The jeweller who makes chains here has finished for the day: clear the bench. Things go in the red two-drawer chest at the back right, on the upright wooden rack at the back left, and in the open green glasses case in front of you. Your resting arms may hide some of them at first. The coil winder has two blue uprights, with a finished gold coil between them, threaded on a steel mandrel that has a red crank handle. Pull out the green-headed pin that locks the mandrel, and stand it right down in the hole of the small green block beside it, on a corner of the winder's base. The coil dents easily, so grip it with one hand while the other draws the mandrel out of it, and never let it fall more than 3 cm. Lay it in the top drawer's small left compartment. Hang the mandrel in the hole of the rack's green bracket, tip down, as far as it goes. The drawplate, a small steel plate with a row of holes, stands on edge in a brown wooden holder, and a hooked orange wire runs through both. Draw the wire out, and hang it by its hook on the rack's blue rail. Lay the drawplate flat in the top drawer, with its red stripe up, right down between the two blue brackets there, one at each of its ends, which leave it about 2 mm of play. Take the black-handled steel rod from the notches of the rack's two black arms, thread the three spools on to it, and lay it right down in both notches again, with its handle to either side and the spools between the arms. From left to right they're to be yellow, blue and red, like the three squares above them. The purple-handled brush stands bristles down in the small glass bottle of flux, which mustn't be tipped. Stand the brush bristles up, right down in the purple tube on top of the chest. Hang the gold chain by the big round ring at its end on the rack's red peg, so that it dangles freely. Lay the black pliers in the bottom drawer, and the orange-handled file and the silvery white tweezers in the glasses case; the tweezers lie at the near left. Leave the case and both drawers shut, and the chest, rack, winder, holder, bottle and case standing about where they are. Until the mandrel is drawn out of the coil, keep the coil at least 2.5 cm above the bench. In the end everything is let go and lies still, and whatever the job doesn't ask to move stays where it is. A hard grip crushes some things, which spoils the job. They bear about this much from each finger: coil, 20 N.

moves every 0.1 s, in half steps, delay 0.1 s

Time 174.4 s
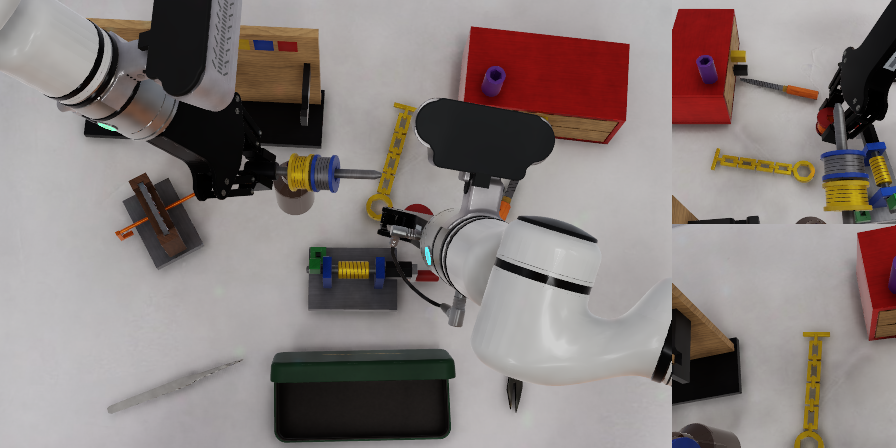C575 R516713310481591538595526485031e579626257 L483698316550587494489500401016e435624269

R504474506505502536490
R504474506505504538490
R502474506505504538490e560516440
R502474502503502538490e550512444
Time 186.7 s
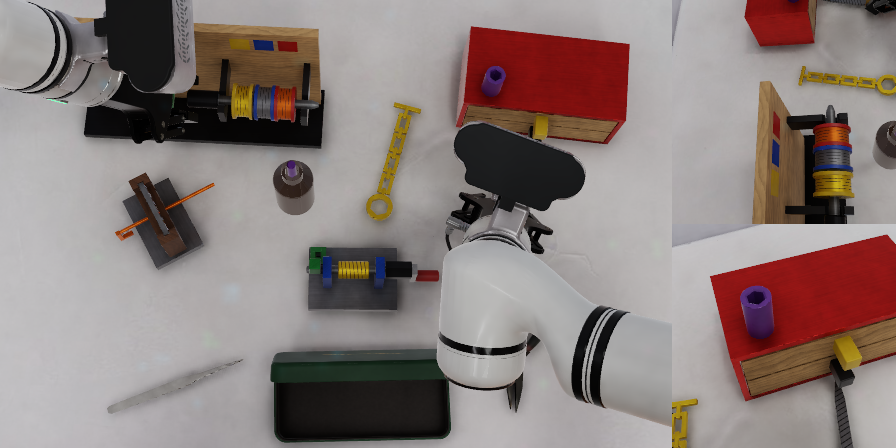C575 R540727317521585548592500460012e564629259 L464698329530593521506520402026e426631262

L466516450482470503500
L468524450484472501500
L468528450484470501500
L470534450484472503500
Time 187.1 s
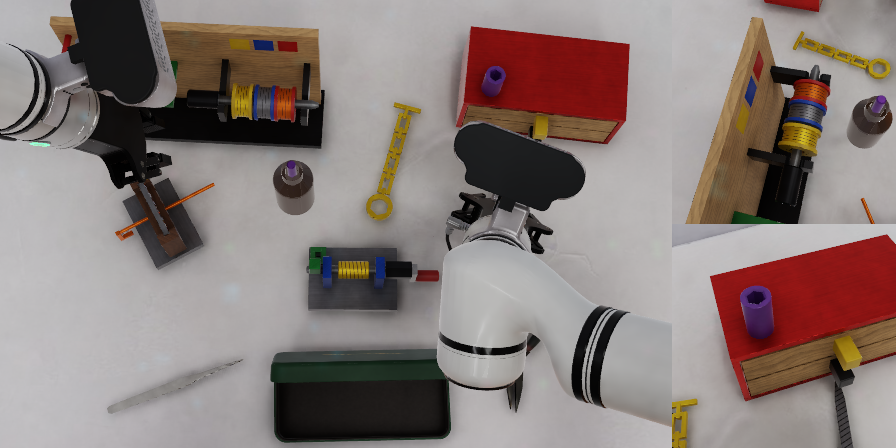C575 R540727317521585548592500460012e564629259 L458702320525595516525510404026e424634258

L475532460488476503500
L480528467490480503500
L484526473492486503500
L488522479494490500500
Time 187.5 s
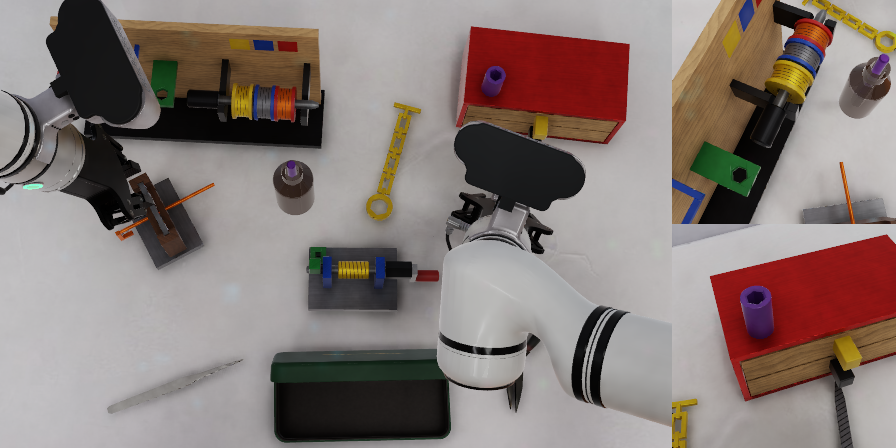C575 R540727317521585548592500460012e564629259 L453708313521597513540503408026e424638253

L491518483494490500500
L493512486496492502500
L495510490496494500500
L495510490496494500500
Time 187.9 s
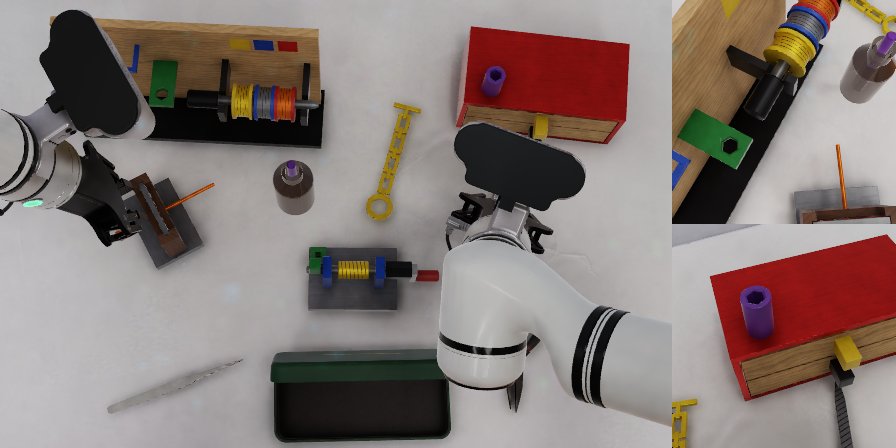C575 R540727317521585548592500460012e564629259 L452710311520597511544501410026e424639252

L495508492498494500500
L497508492
L495508492498496500500
L495508492498494502500
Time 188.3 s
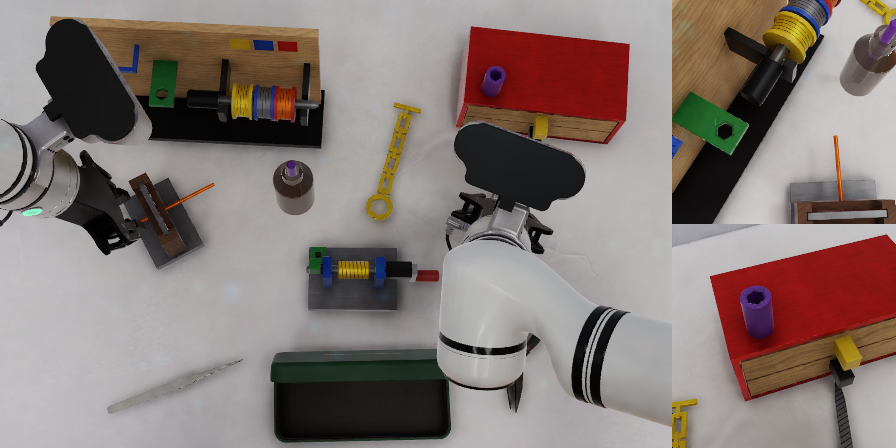C575 R540727317521585548592500460012e564629259 L451712310520597511547500412026e424640251

L498506494
L500502496
hold
hold
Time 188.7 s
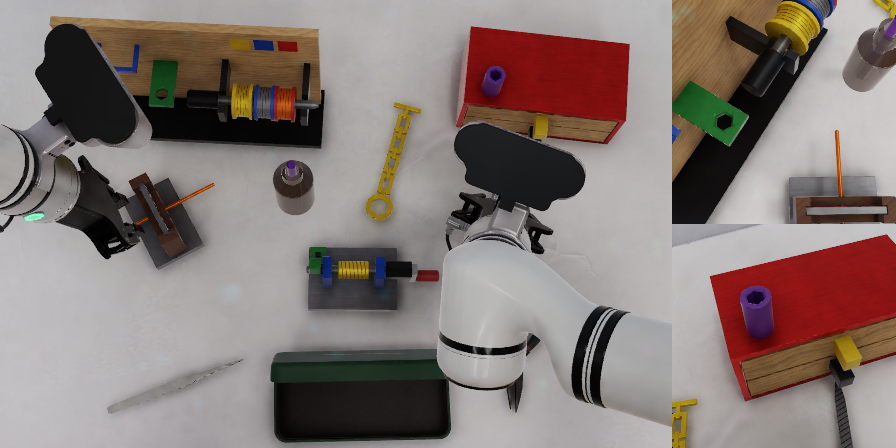C575 R540727317521585548592500460012e564629259 L451712309519598511548500412026e424641250

L502512500498500500490
L504520500498500500490
L506520502500500500493
L504516504
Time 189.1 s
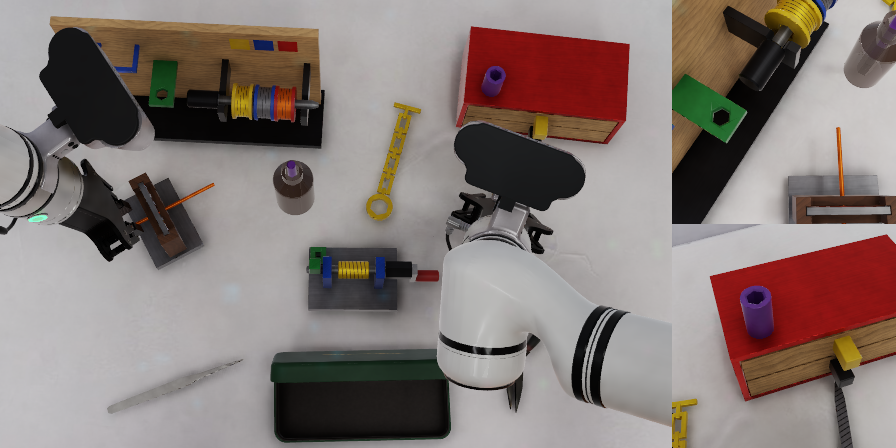C575 R540727317521585548592500460012e564629259 L451715309519598510549500413017e425641250

L502514502
L502512500
L504510500
L504510500
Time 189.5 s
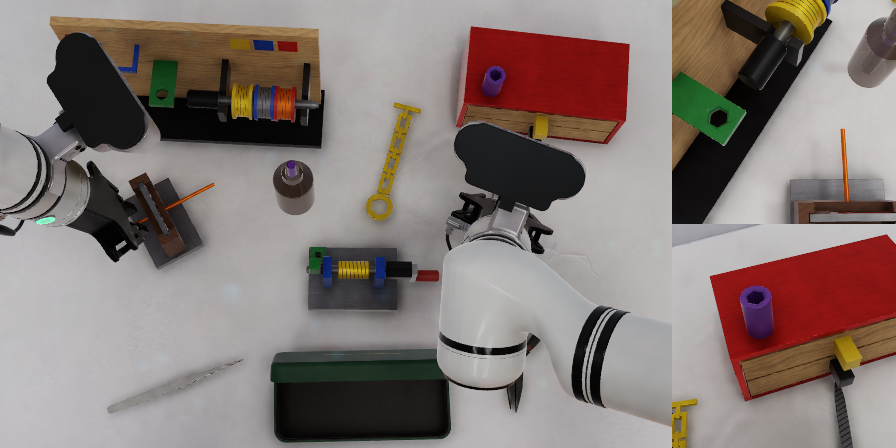C575 R540727317521585548592500460012e564629259 L452718310519598510549500413016e425641250

L502512500498502498500
L502508502
L502500504
L500498504
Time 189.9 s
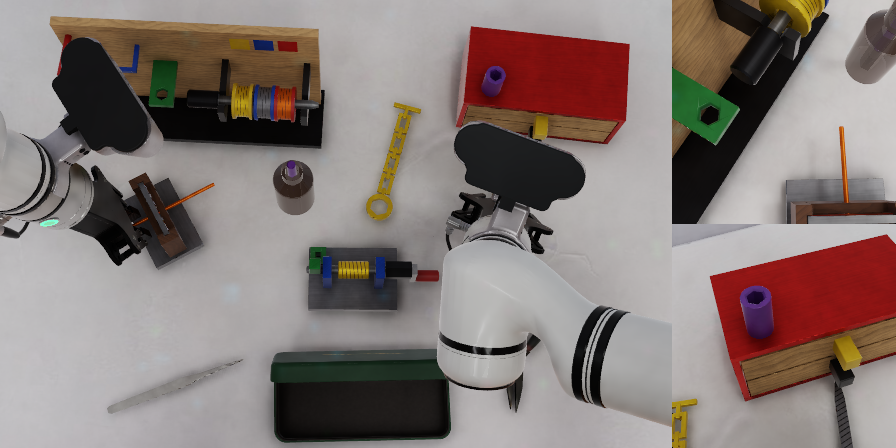C575 R540727317521585548592500460012e564629259 L452719310519598509548498412016e426641250

hold
hold
L500498502502498500495
L500500502500500500495
L500502500500500500495
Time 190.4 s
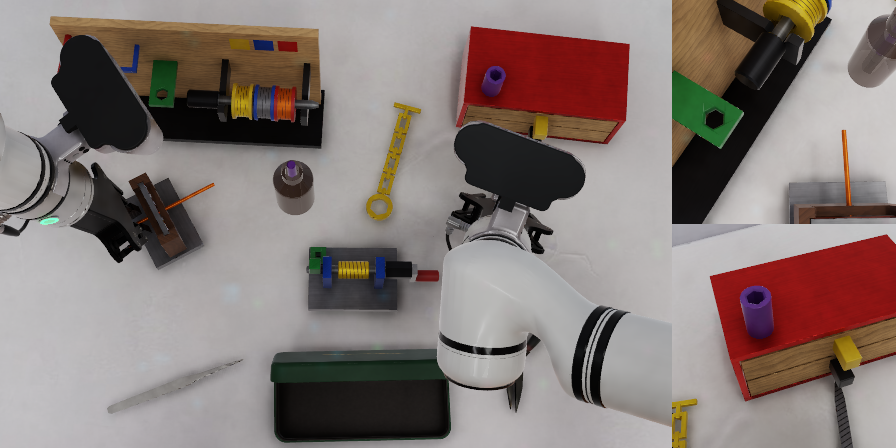C575 R540727317521585548592500460012e564629259 L452719310519598509548499412012e426641250

L502498502500500500495
L500498500500500500495
L500500498500500500495
hold
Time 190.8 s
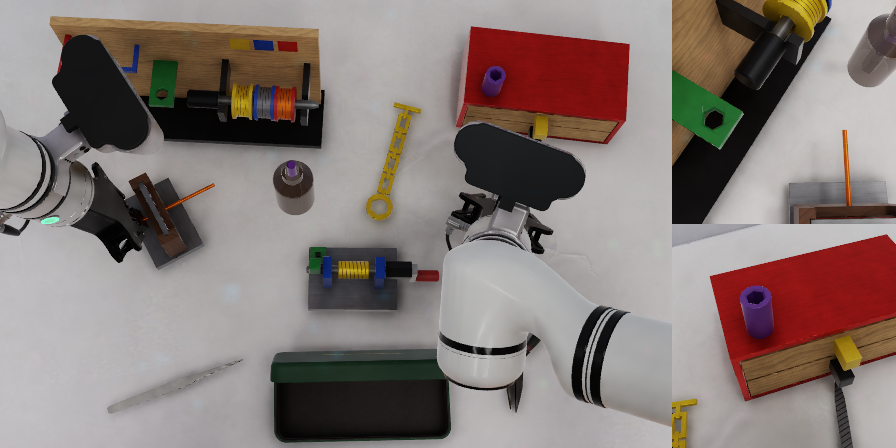C575 R540727317521585548592500460012e564629259 L452719310520598509548499412003e426641251

hold
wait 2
L500500500500500500509
hold
hold
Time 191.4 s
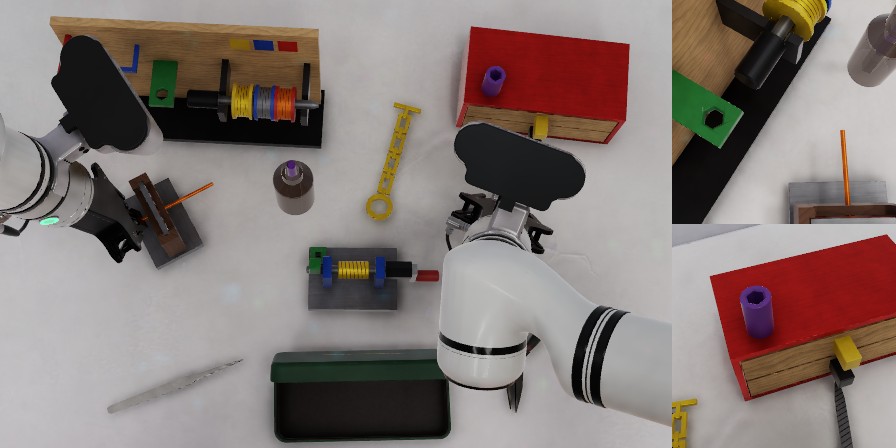C575 R540727317521585548592500460012e564629259 L452719310520598509548499412003e426641250

hold
R495496490 L492500495
R491494481 L483500491
R488492477 L469502482
R490492479 L458500479
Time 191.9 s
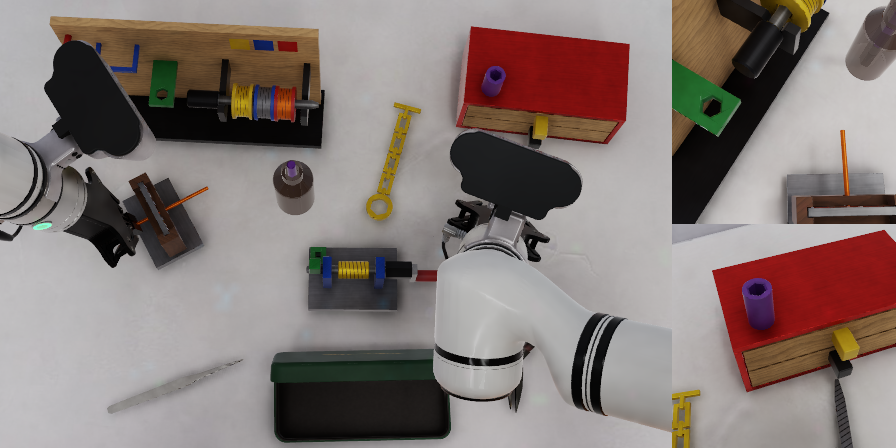C575 R538726313521585548591501460012e565629259 L448719307520598510548499412003e423642248

R492484478 L454500475
R493474480 L454500477
R493470482 L454502477
R493468484e506500500 L454500477
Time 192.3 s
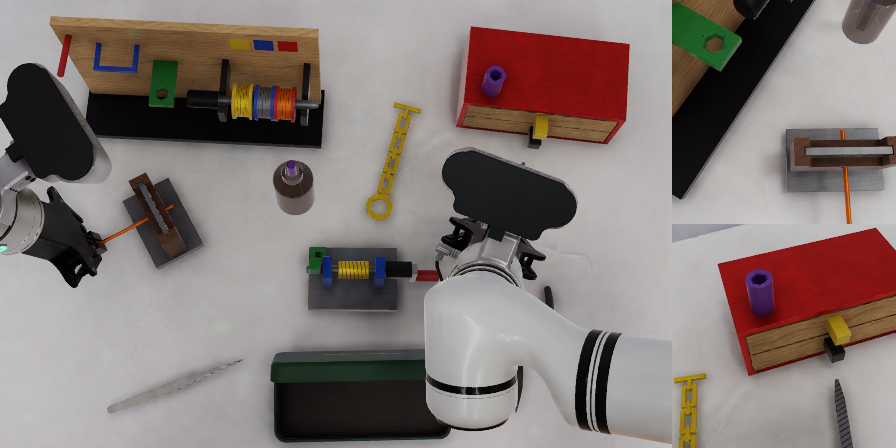C575 R537722309521585548592500460012e566628259 L441719303520598510548499412003e419643243

R493460484500496500490e512494503 L456500477
R495452486498492500490 L458500479
R497446488498492498490 L475480488
R497444490500492498490 L490460497
